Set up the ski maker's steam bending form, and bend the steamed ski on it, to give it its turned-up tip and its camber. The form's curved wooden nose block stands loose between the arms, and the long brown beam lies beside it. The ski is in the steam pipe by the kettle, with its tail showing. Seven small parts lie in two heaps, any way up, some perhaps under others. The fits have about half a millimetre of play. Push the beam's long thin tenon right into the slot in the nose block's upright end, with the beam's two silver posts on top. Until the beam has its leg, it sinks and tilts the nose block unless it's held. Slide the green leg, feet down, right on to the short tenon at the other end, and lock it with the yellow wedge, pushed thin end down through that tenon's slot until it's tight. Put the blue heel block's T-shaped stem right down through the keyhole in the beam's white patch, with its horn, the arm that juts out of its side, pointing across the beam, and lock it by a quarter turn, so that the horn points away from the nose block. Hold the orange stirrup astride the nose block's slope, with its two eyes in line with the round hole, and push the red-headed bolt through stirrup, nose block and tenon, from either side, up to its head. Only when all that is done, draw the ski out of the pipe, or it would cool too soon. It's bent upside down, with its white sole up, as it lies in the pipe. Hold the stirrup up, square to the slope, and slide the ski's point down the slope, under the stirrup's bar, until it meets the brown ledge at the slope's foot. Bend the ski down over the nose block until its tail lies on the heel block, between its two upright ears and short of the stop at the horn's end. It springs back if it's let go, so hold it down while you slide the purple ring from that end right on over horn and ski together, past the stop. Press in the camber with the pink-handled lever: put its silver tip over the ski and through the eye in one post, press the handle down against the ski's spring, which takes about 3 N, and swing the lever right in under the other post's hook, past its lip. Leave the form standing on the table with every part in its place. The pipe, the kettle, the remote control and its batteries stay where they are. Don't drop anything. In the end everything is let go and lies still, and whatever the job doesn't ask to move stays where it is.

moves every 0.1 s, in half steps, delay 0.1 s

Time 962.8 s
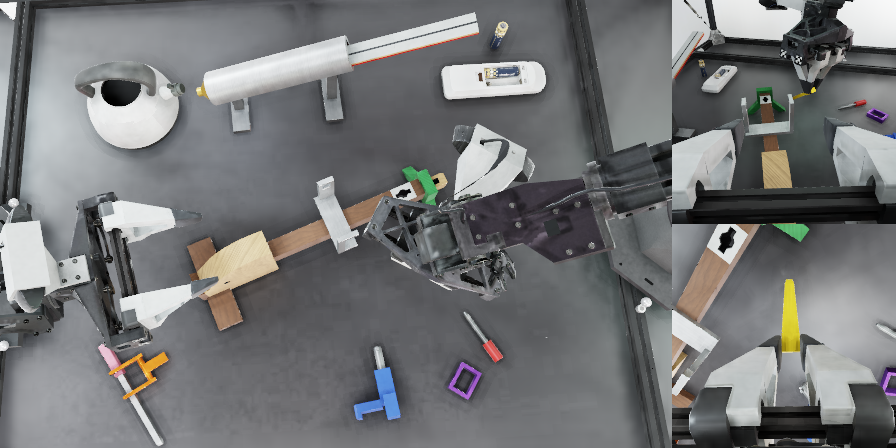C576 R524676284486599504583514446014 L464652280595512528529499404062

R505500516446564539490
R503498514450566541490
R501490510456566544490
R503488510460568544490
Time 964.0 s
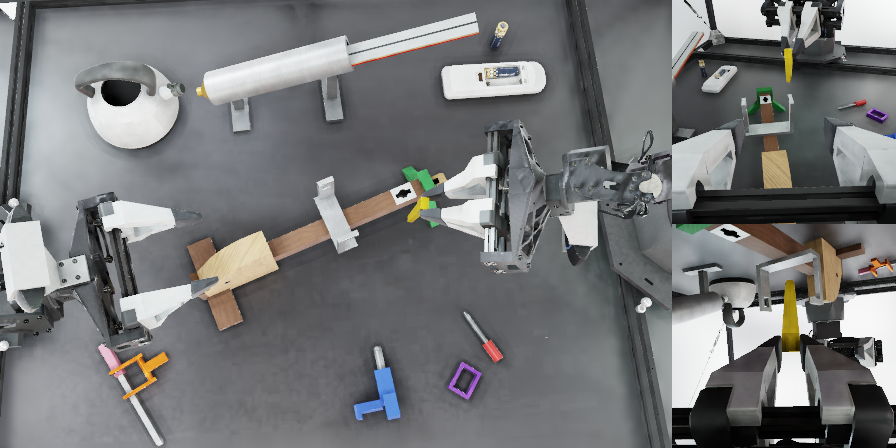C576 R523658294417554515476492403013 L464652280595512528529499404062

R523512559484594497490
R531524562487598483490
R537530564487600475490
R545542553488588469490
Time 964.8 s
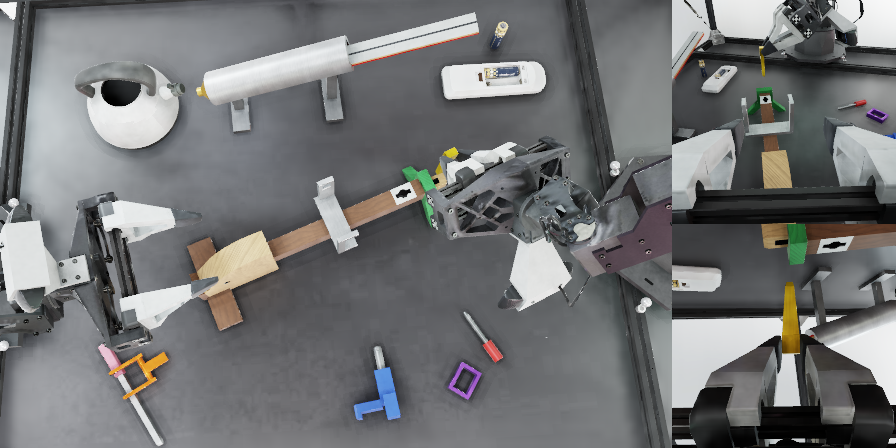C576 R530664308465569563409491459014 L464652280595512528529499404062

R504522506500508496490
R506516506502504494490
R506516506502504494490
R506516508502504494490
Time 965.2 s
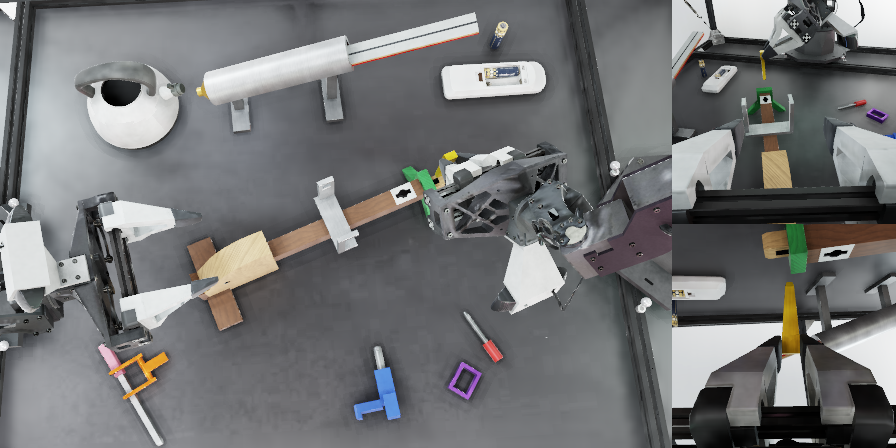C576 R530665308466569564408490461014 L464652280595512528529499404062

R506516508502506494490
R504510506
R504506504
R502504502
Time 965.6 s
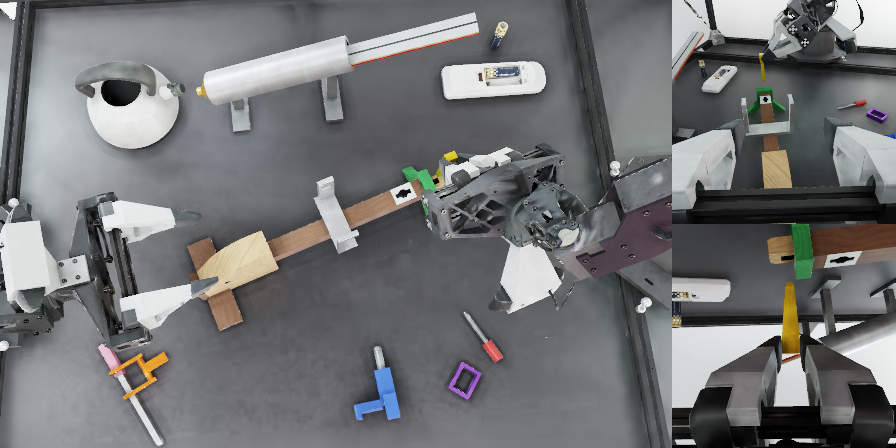C576 R531667309468569565408493462014 L464652280595512528529499404062

hold
hold
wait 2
R500508500500498498490
R502516500
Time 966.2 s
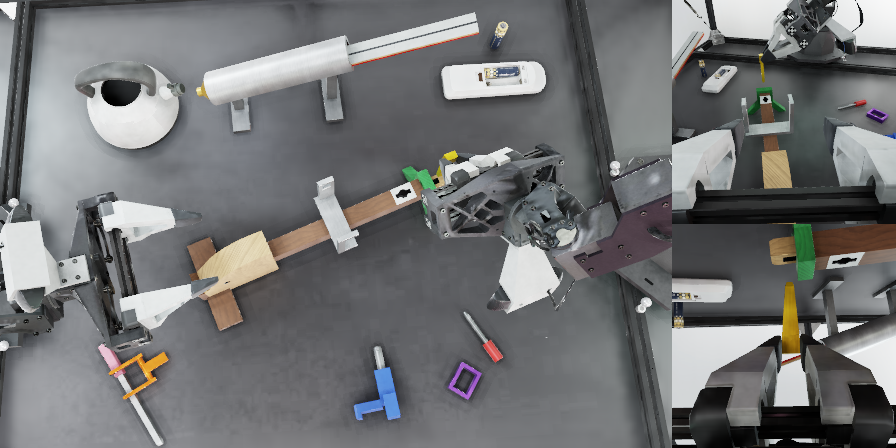C576 R531667309469569565407493463014 L464652280595512528529499404062

R502522500
R502524500
R504522502
R504520502
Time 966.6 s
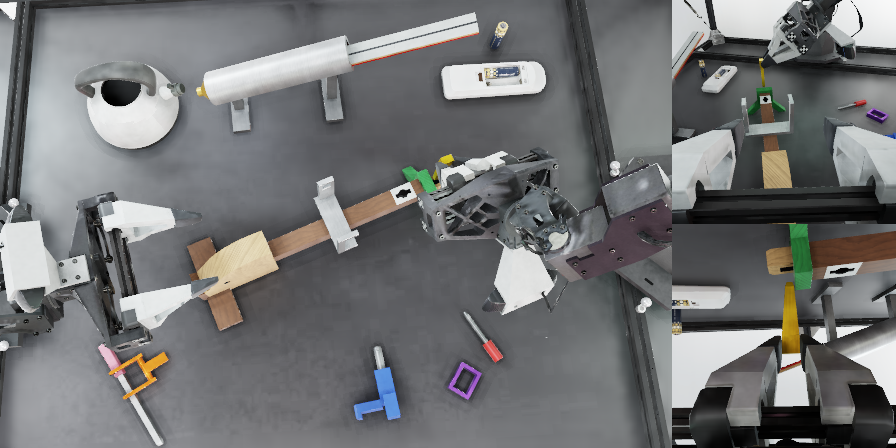C576 R530670309468569565407493463014 L464652280595512528529499404062

R504518502
R506514502
R506514502
R508514502
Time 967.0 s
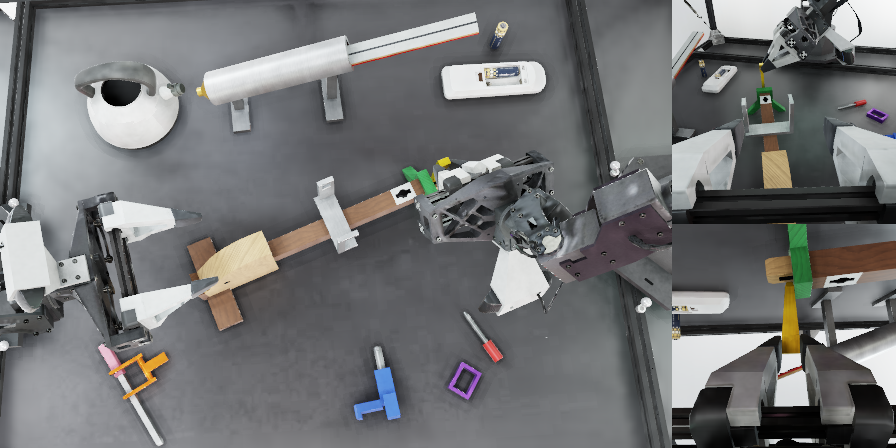C576 R530672309469569565407493463014 L464652280595512528529499404062

R506514500
R504514500500500500490
R506512500
R506508500
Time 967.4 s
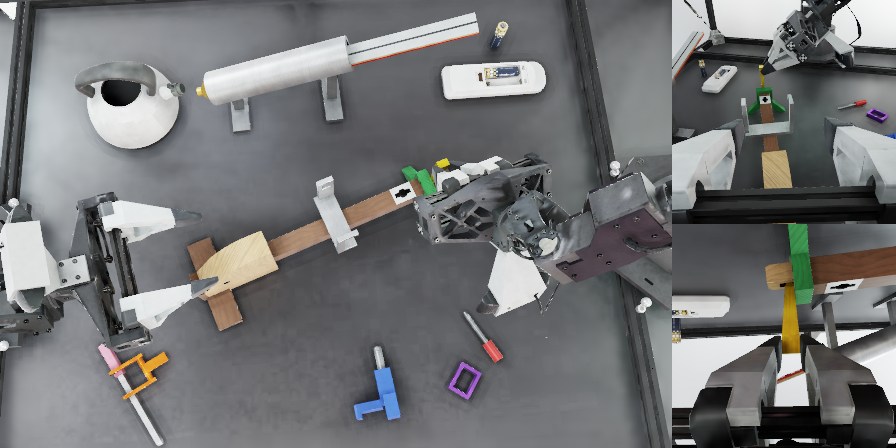C576 R530673309469569565407492464014 L464652280595512528529499404062

R506506500
R504504500
R506506500
R506504500
R504502500
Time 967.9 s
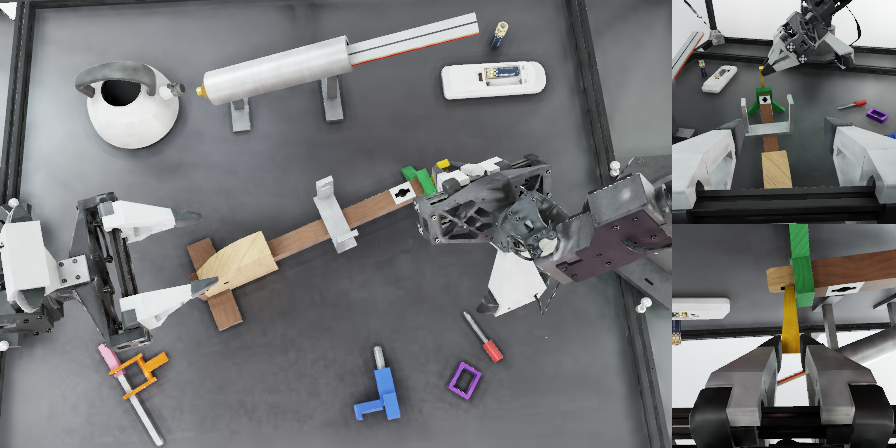C576 R530674309469569565407492463014 L464652280595512528529499404062

hold
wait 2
R502510500500500498490
R502520500
R500524500
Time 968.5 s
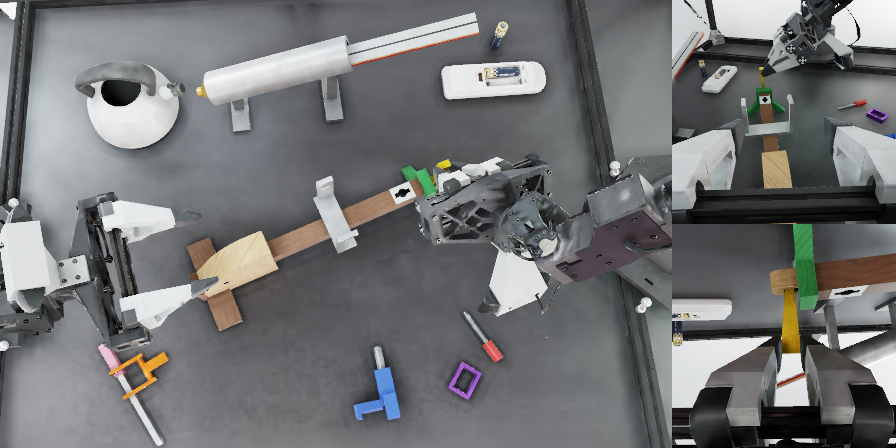C576 R530675309469569565407493463014 L464652280595512528529499404062

R500524500
R498520500
R498516500
R500514500
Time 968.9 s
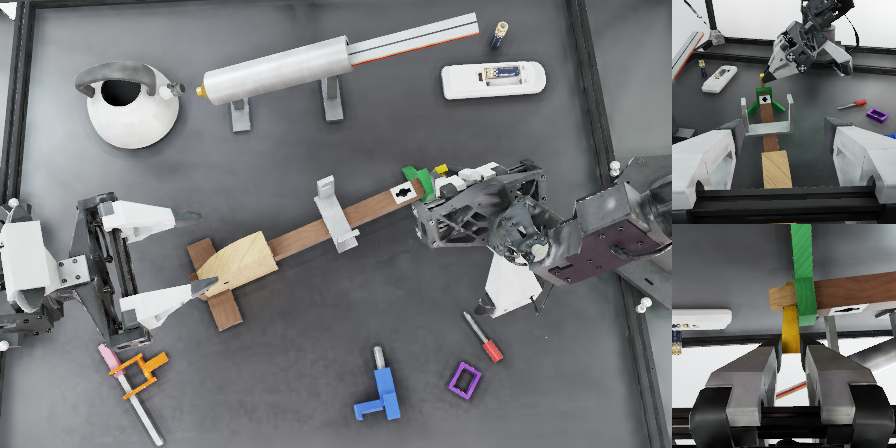C576 R530678309469570565407493463014 L464652280595512528529499404062

R500512500
R500514500
R500514500
R500514498
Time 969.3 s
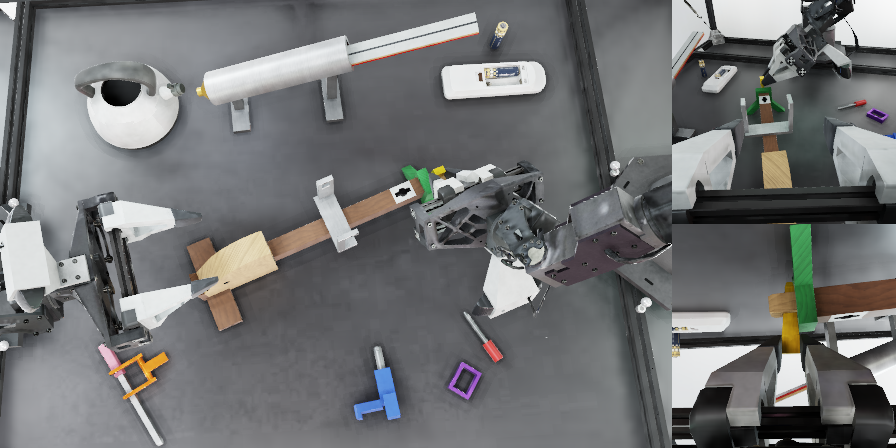C576 R529679309468569565408493462014 L464652280595512528529499404062

R502516498
R502514498
R502514498
R502514498
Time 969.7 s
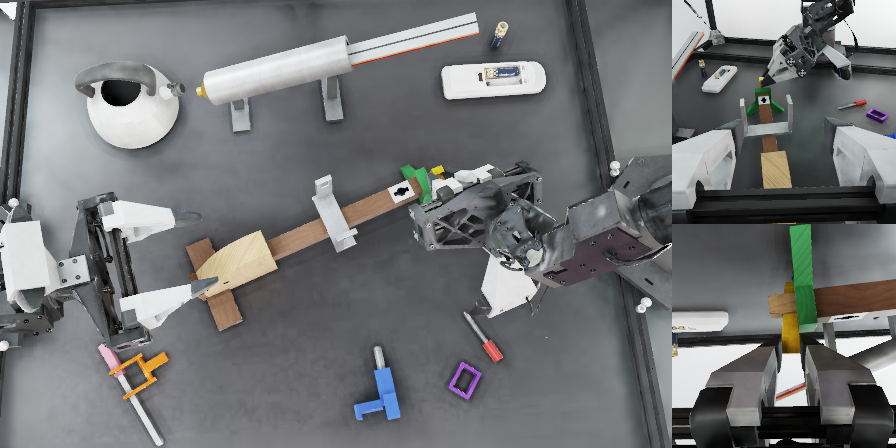C576 R529679309468568566408493462013 L464652280595512528529499404062

R502514496
R504512498
R504512498
R504514496
R504514496
R504514496
R504514496
R504514496
R504514496
R504514496
R504514496
R502506498498500500490
R500498500500500500490
R500500500500500500516
R502502500500500500516
R502502500500500500512
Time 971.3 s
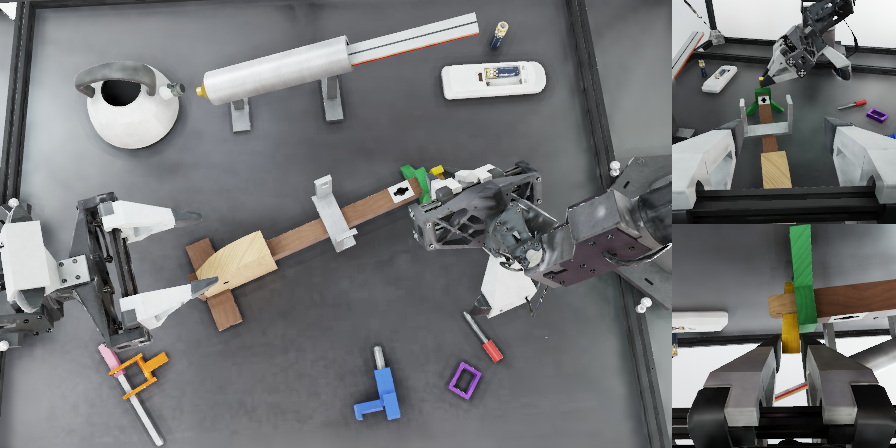C576 R529679309468568566408493462026 L464652280595512528529499404062

hold
hold
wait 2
R509476480500498500500
R518450461498496502500
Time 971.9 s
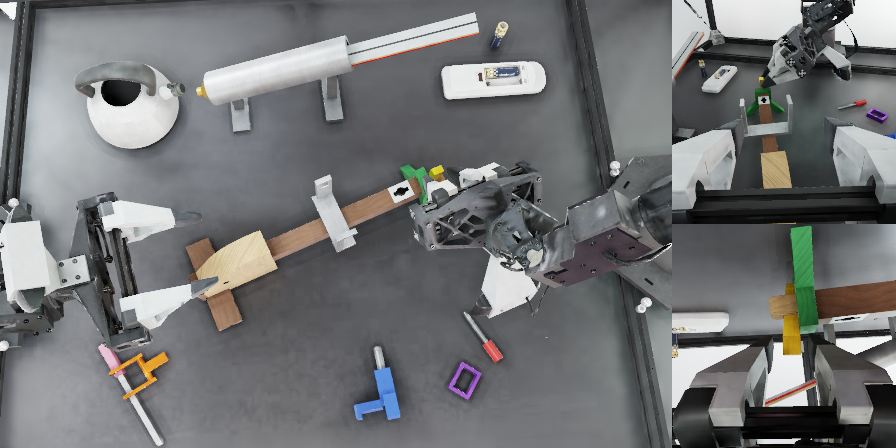C576 R530679309469568566407493463027 L464652280595512528529499404062

R514438457498482504500
R512444463500472506500
R494464466499450512500
R474478459497430516500
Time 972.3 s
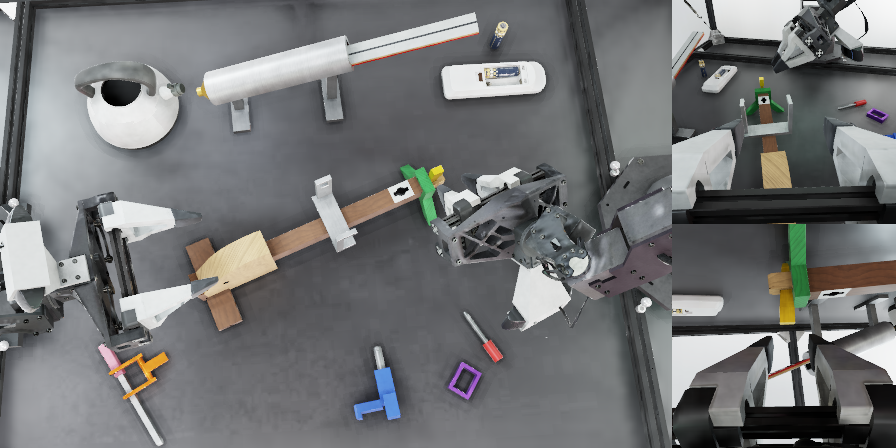C576 R532670302456567560415490448027 L464652280595512528529499404062

R455484437495414516507
R444480425495410516507
R443484417498408508507
R445490409502406502500
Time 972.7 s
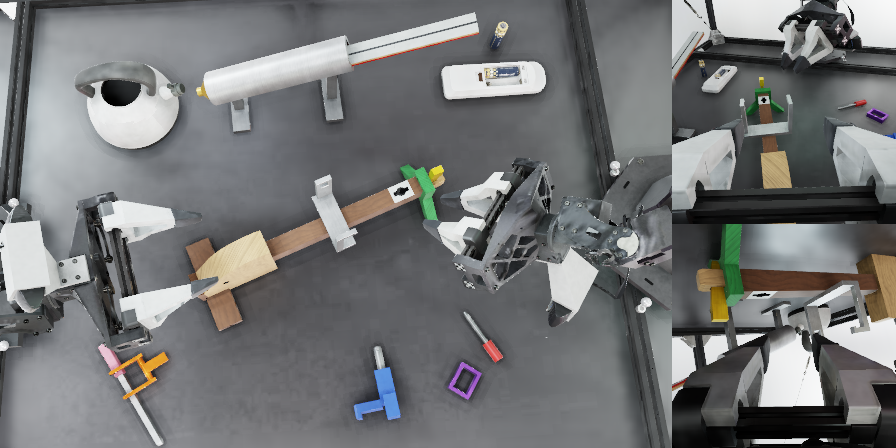C576 R524667290427563525455482412035 L464652280595512528529499404062

R455502407504406492505
R463510406507406484500
R471516410509412480505
R481512439507440484500
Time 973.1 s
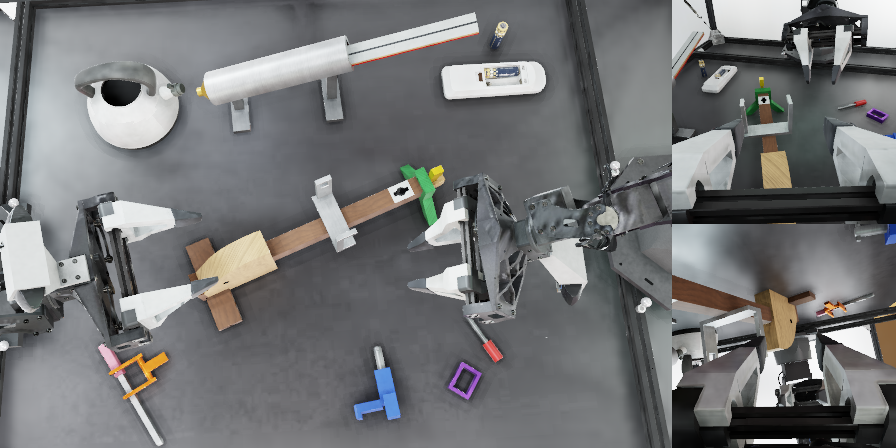C576 R519670274429569484509487401040 L464652280595512528529499404062

R485520437513436481500
R484526429517424475500
R486532419520412469500
R488528425526412471506
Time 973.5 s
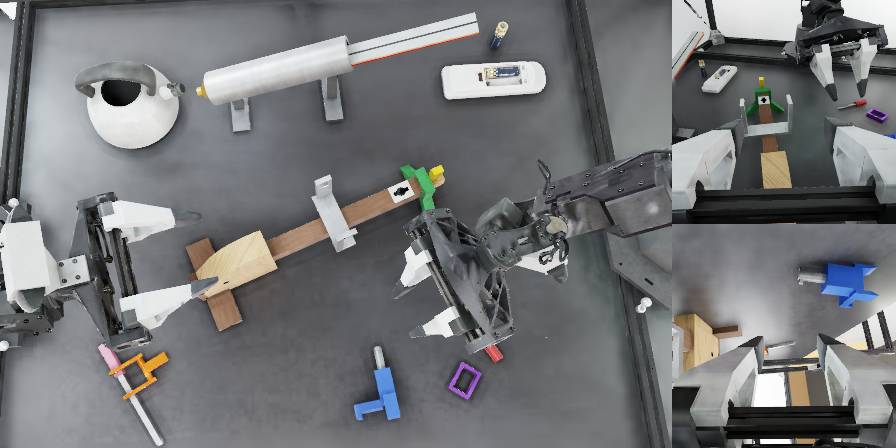C576 R518676262453581465549491413041 L464652280595512528529499404062

R488522429530410474506
R488514433535412476506
R487510439539414478500
R487508443543418480500
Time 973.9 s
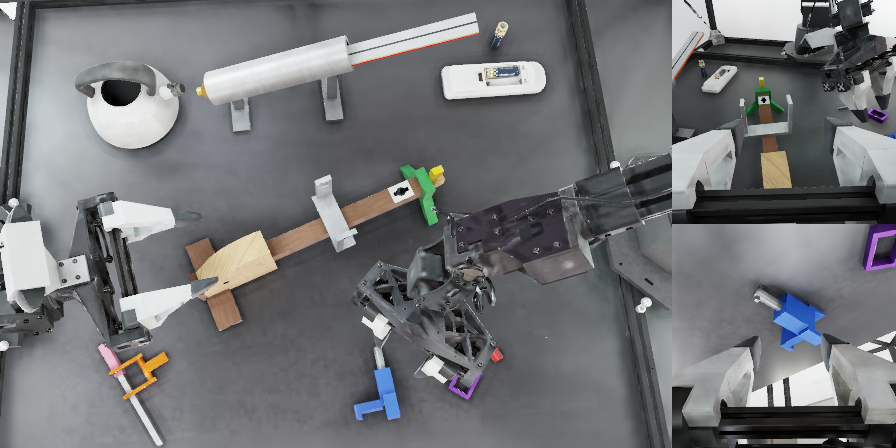C576 R517681251488594468586493449049 L464652280595512528529499404062

R487506447549420483500
R487502447555424485506
R487498447559426487506
R483492445565432492506
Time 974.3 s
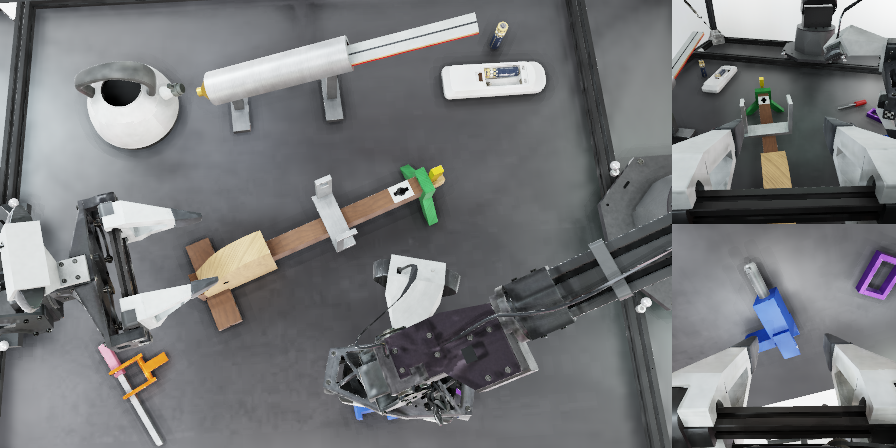C576 R516684243509600500599491491054 L464652280595512528529499404062

R479486445570438496500
R477482439576448500505
R476478435580454506500
R479480449575472512505
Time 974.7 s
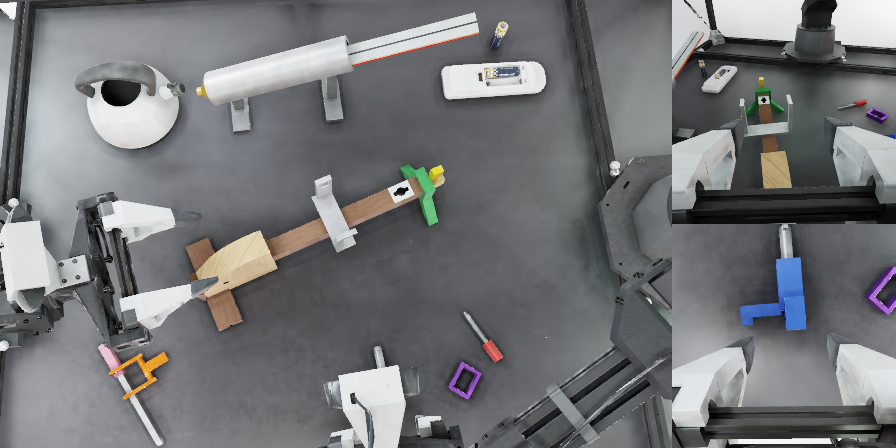C576 R513685233504588547597485520059 L464652280595512528529499404062

R478482467569488518500
R483474487551498517500
R484464501535502514500
R488462501517502511500
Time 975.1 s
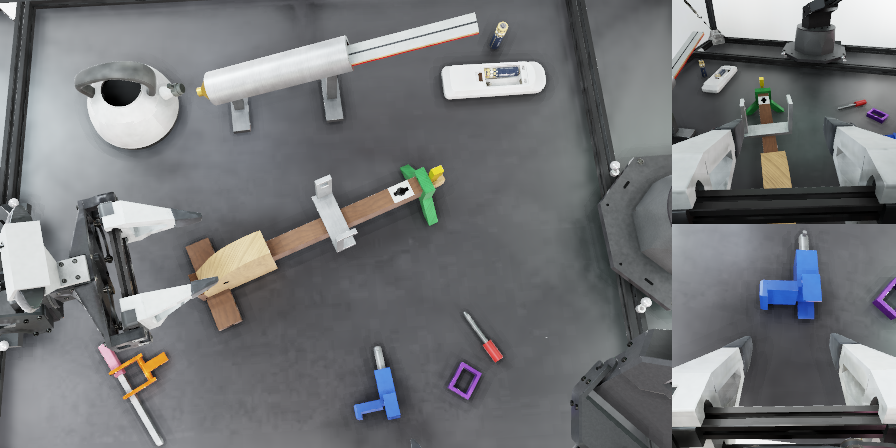C576 R512686228495566575596484521062 L464652280595512528529499404062

R492468498506500508500
R494476496
R494476494
R496476494
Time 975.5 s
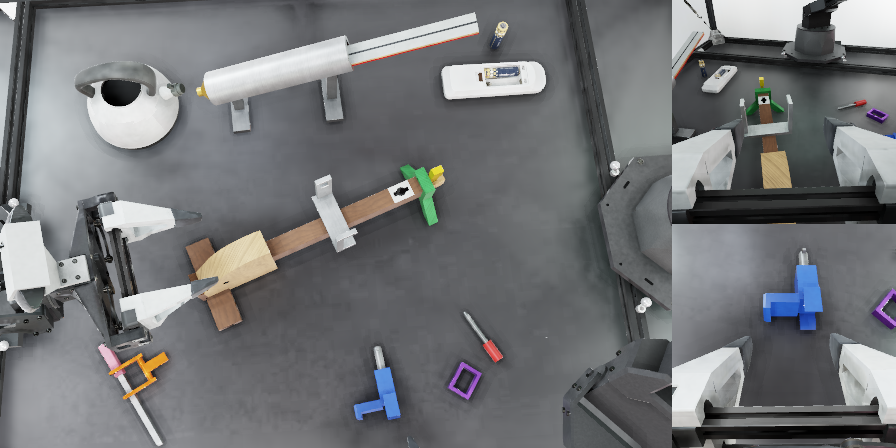C576 R511685229494563578597484519062 L464652280595512528529499404062

R496478494
R496480494
R496482496
R498486498
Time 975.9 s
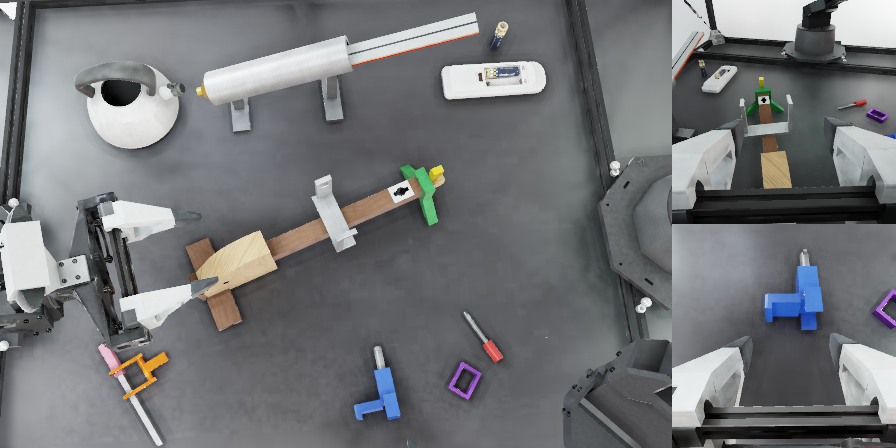C576 R511684229494563578597485520062 L464652280595512528529499404062

R498488498
R498488498
R500492498
R500496500
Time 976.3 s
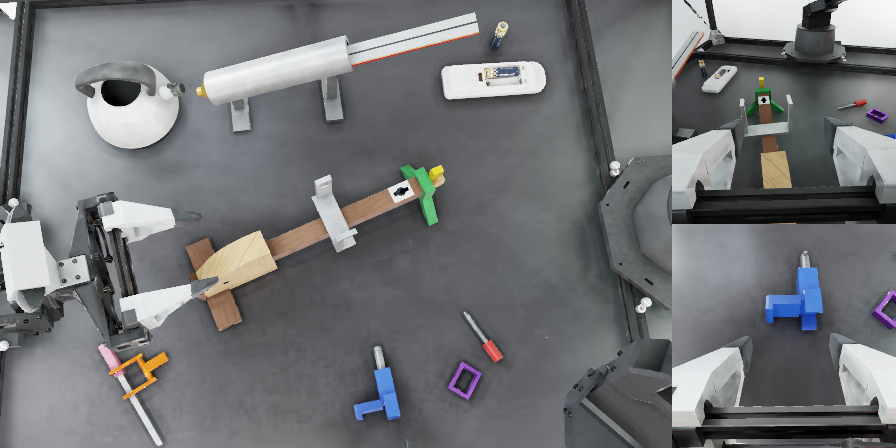C576 R511683229493563577597486520062 L464652280595512528529499404062

hold
hold
hold
hold
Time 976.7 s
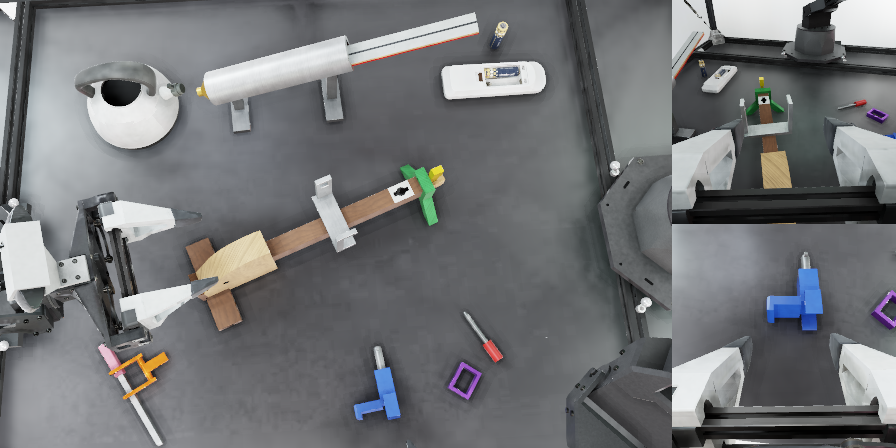C576 R511682228493563577597487520062 L464652280595512528529499404062

R502522532500506498500
R502542564502510496500
R498548568502510498500
R493548562500506498500
R496534540
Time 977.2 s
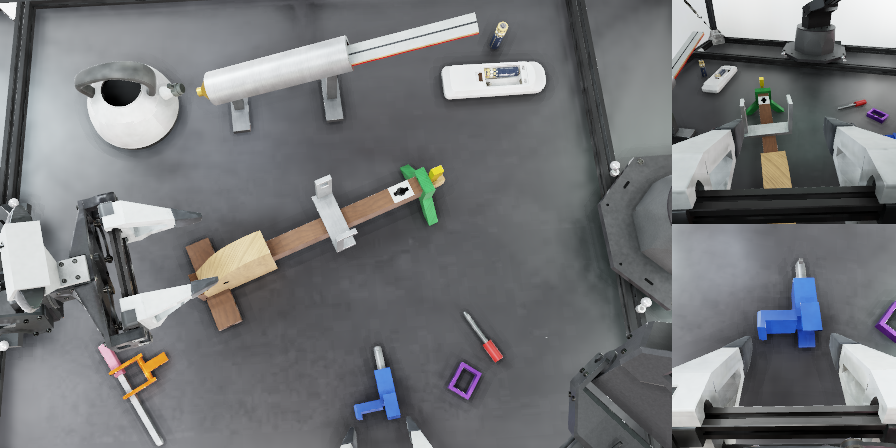C576 R511689237496563578597485517062 L464652280595512528529499404062

R499524524
R499516516
R497514512500502502500
R495510512
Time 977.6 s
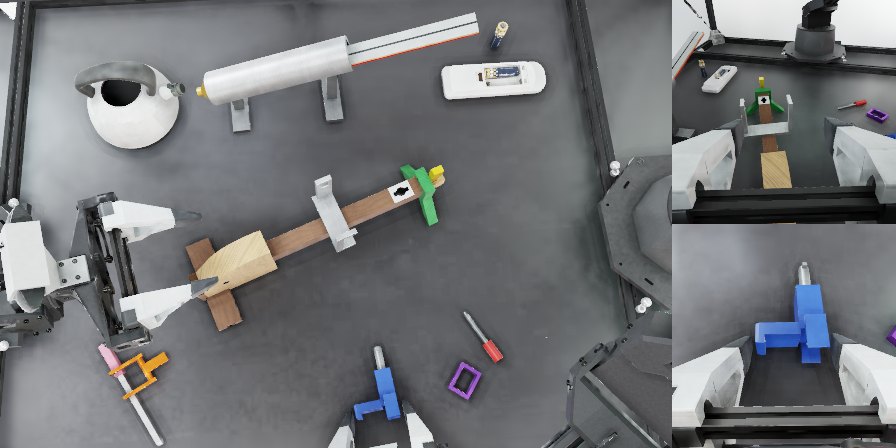C576 R511692239496563577597485518062 L464652280595512528529499404062

R497504510
R497502512
R497502510
R498502508
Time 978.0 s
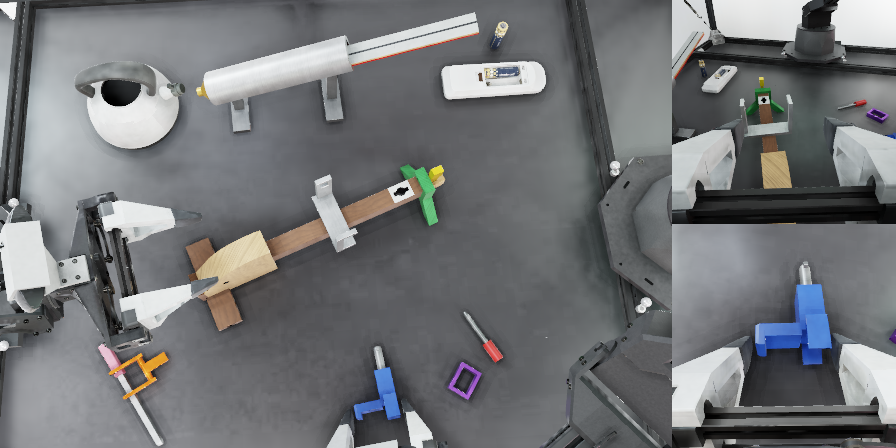C576 R511693240496563577597486517062 L464652280595512528529499404062

R500502504
hold
hold
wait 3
R500500502500500500460
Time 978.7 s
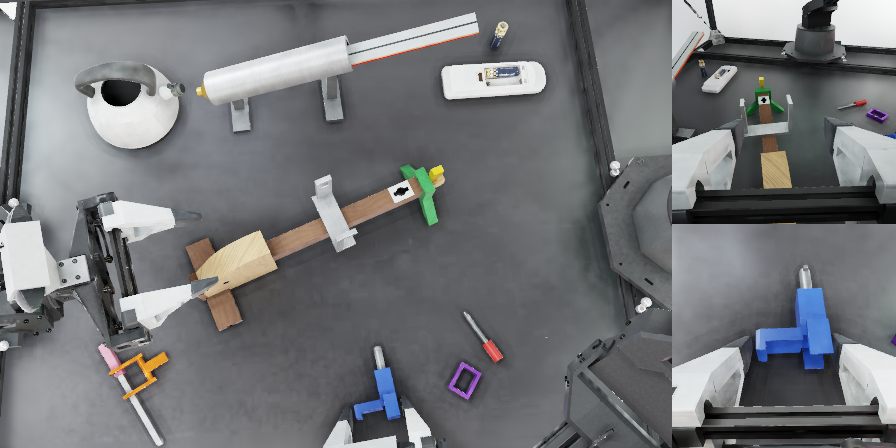C576 R510693241496563577598486516062 L464652280595512528529499404062

R500500500500500500460
R500500500500500500460
R500500498498500500460
R498500500498500500460
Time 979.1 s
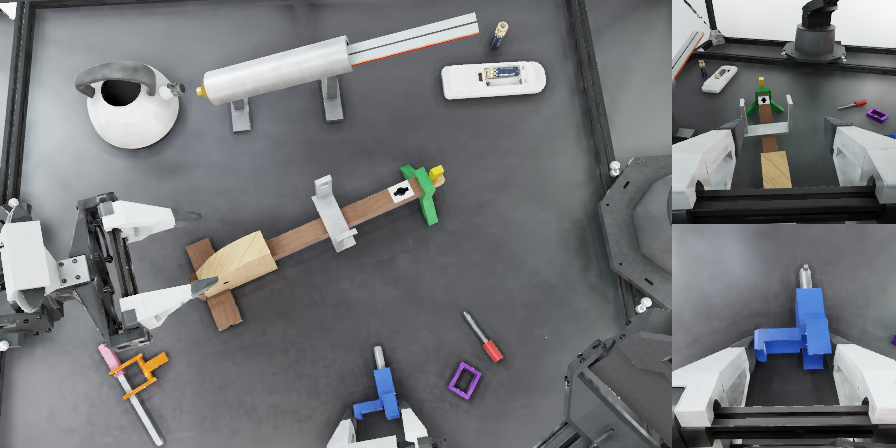C576 R511693241496563577598486516054 L464652280595512528529499404062

R496474494498500502490
R495450488496500504490
R497430488
R499420490498500502490
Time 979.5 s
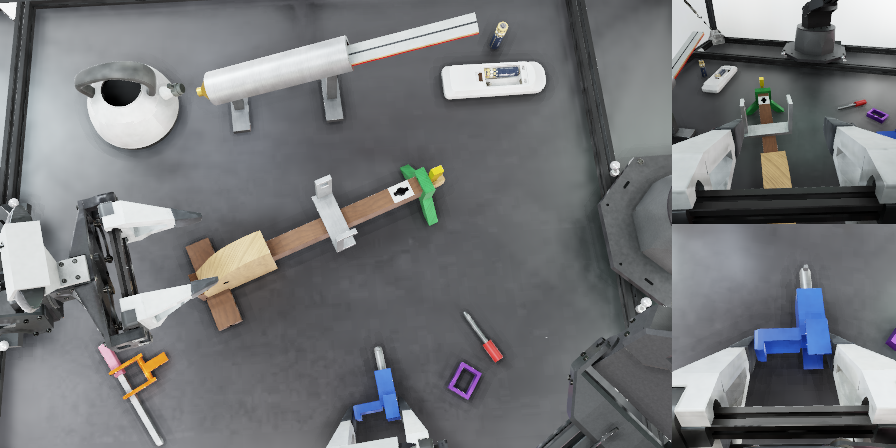C576 R510687240496564577598487516054 L464652280595512528529499404062

R502436494502500498490
R502454496
R500474496
R498484496
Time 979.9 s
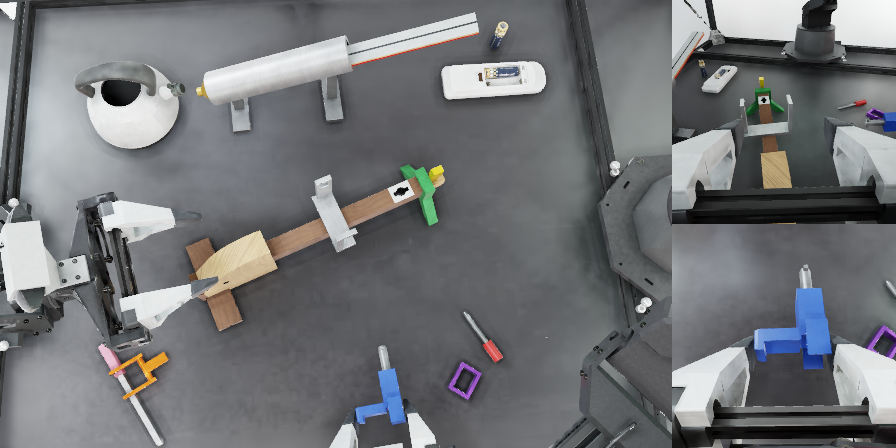C576 R511680240497563577598486515054 L464652280595512528529499404062

R496488496
R498490494
R498492494
R498492494
R498494496
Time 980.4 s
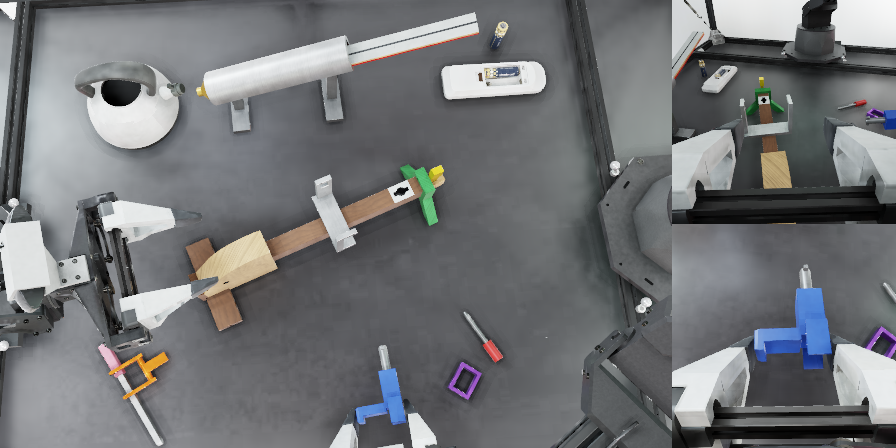C576 R511679240497563577598486515054 L464652280595512528529499404062

R500494496
hold
hold
hold
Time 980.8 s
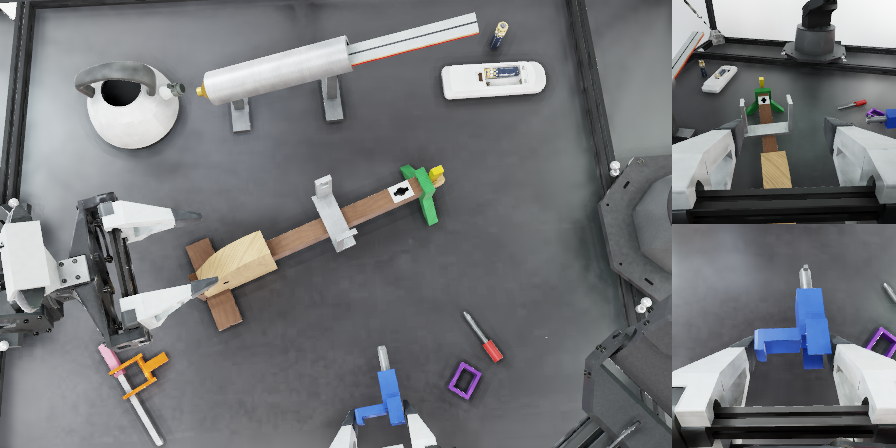C576 R510678240497564577598486516054 L464652280595512528529499404062

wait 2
R504484542496488470490
R507468583491478439490
R512464605486472425490
R516472609484472421490
R523478599476468423490
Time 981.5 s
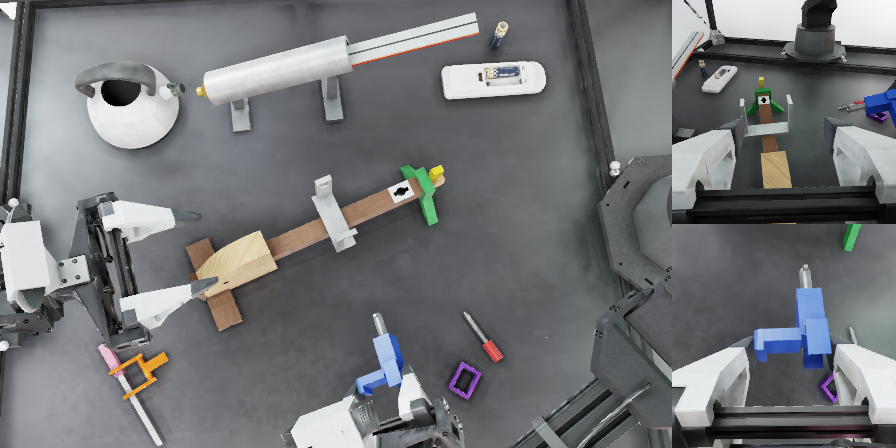C576 R511671254509568573579450536054 L464652280595512528529499404062

R527482590472466424490
R527480590466466428490
R527482594462466432490
R527482594455464435490
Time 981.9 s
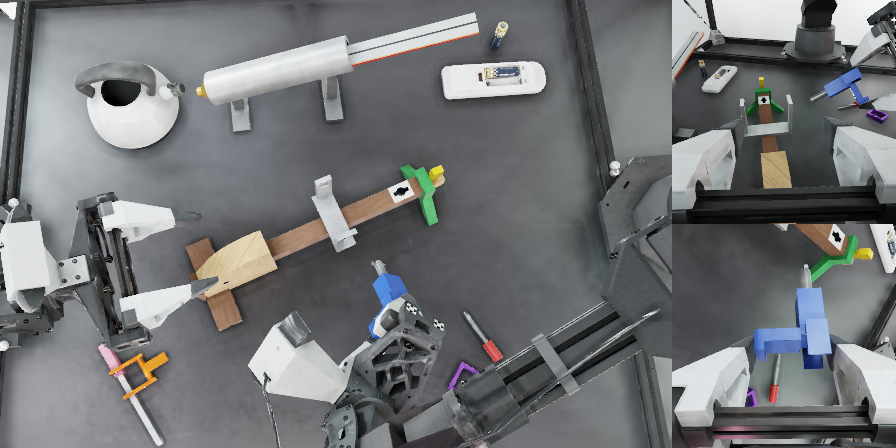C576 R514665270525574563537433564054 L464652280595512528529499404062

R527482594451464439490
R527482594447462445490
R527482594443462449490
R529486596438460455490
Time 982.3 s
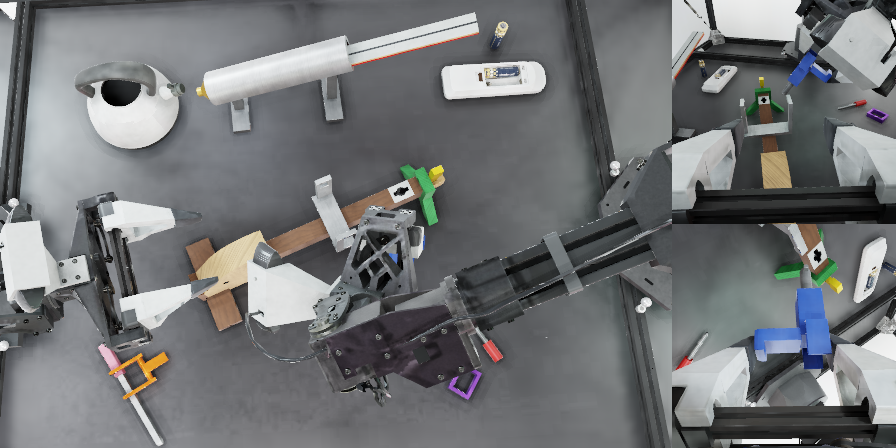C576 R517660287537580547493452588054 L464652280595512528529499404062

R529490598436458458490
R528506578440460467490
R525520557446462471490
R514534529465476484490
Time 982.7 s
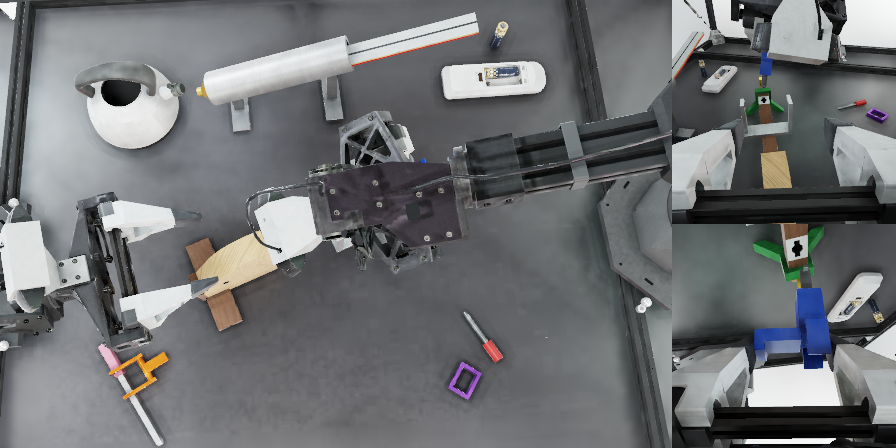C576 R520658303544585528461490591054 L464652280595512528529499404062

R502542506482490495490
R500534496492498500490
R502524494
R506518496
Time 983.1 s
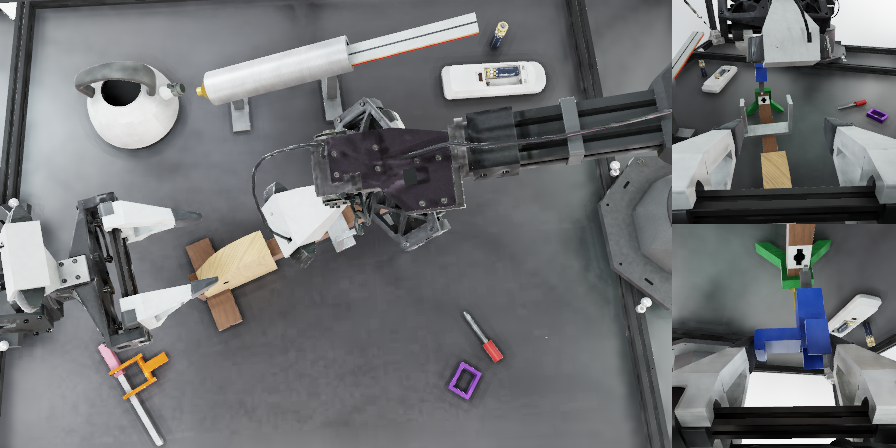C576 R520661304543587525456496590054 L464652280595512528529499404062

R506518496496500494490
R504516496
R504514496
R504516496
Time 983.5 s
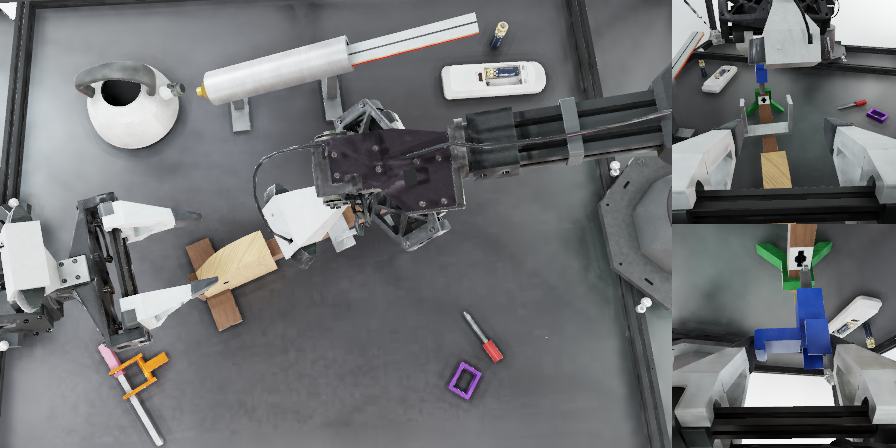C576 R520661304543587524456497590054 L464652280595512528529499404062

R504514498
R502512500
R502508500
R500506500
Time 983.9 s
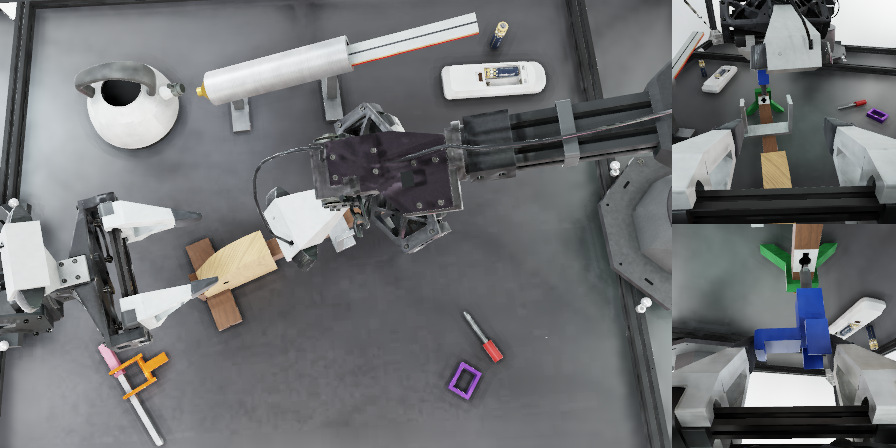C576 R520663304545586524456498590054 L464652280595512528529499404062

hold
hold
hold
hold
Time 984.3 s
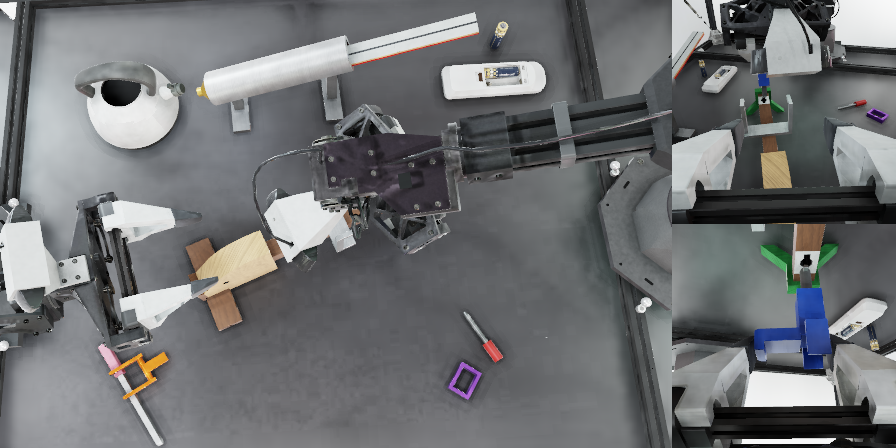C576 R520663304545586524456498590054 L464652280595512528529499404062

R502502504
R502508506
R502510506
R500506502
R502504500
hold
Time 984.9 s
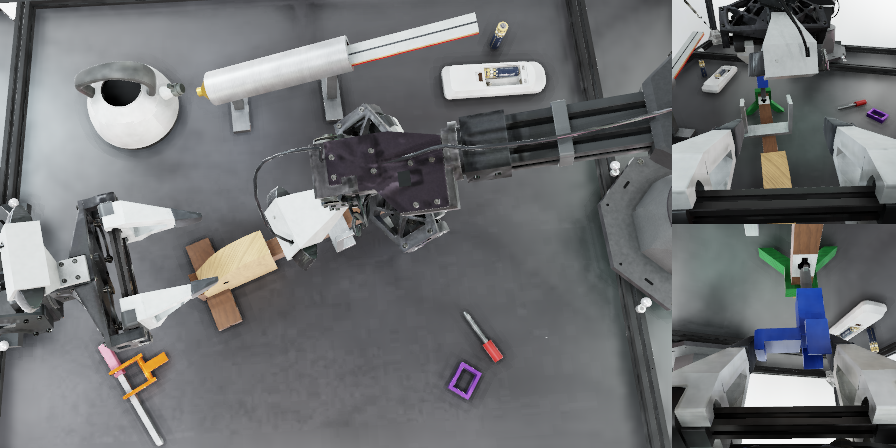C576 R520665304545586523456498590054 L464652280595512528529499404062

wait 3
R500504500
R500508500
R500508500
R502508500
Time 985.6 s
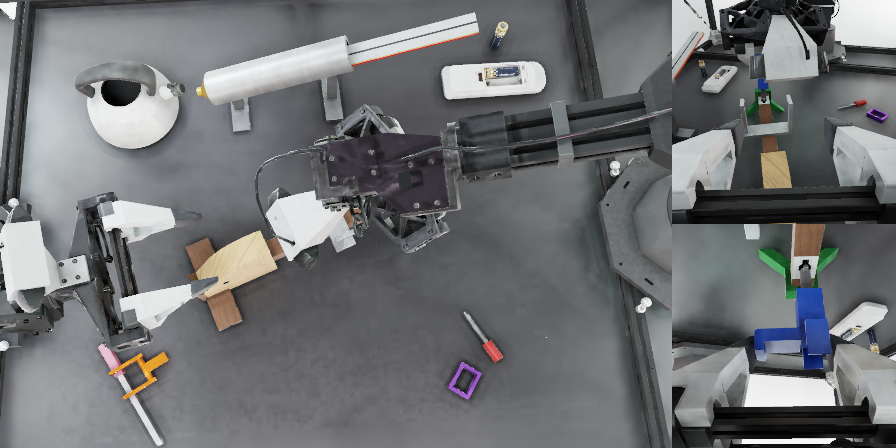C576 R521666304545586523456499590054 L464652280595512528529499404062

R502508502
R502510500
R500508502
R498508500
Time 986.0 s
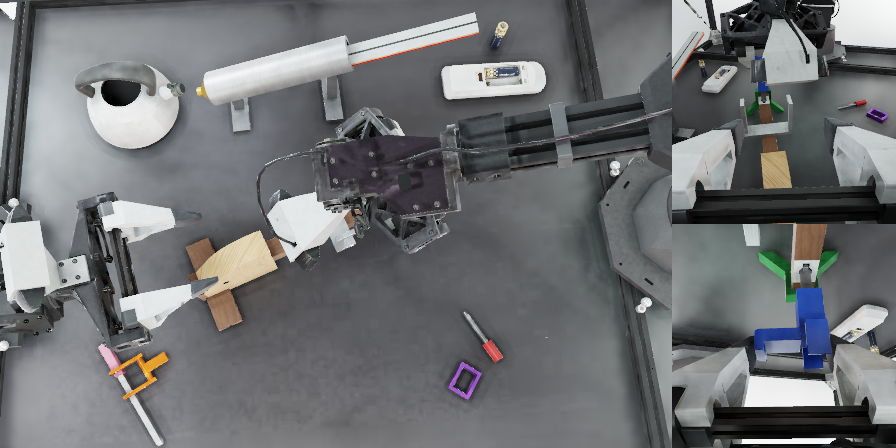C576 R521667304545586524456499590054 L464652280595512528529499404062

R500506500
R500504500
hold
hold
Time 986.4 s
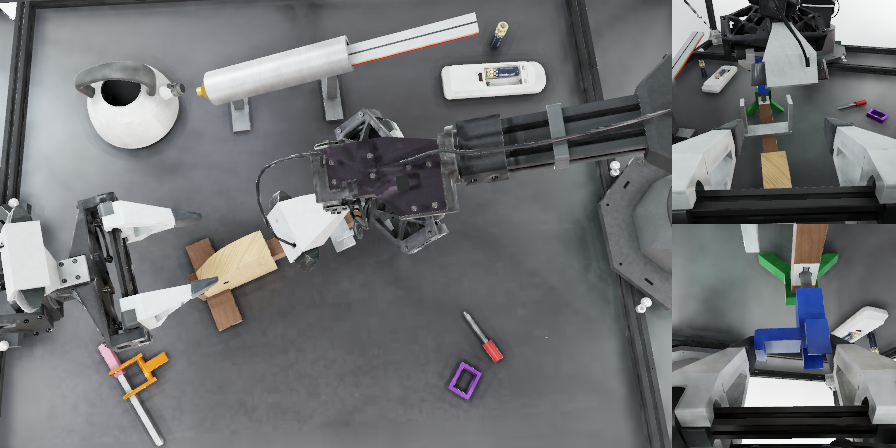C576 R521668304545586524456499590054 L464652280595512528529499404062

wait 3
R502510500
R502522500
R502526500
R500524500
R498518500
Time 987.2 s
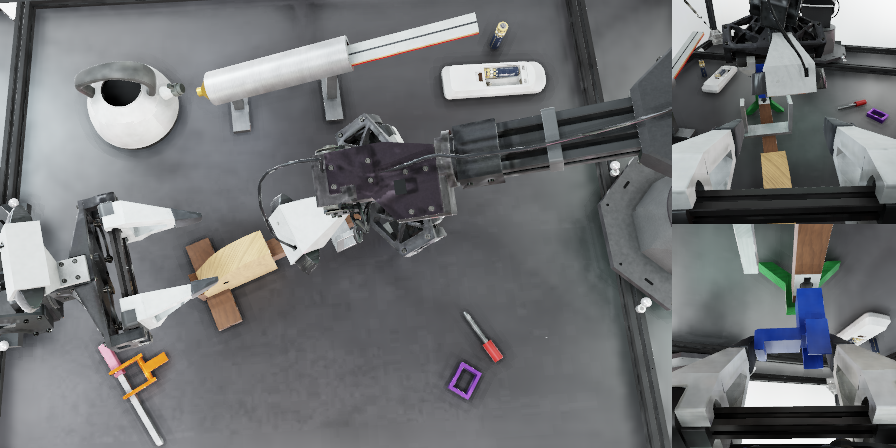C576 R521671304545586524456499590054 L464652280595512528529499404062

R498516500
R498514500
R498512498
R498506498
